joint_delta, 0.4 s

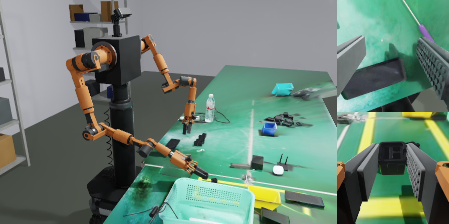R joints 108 -86 -86 -62 25 17 -25, 649 -333 62, 90 2 -43, 2 -100 1, 27. L joints -121 -98 146 -83 -32 94 -50, 451 20 125, -5 -27 -96, -20 -94 27, 54. Camera 935 -1682 909, -32 88 -34, 94 34 0

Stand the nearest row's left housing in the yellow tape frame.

R498501501501489489516493 L501497503503501501499502
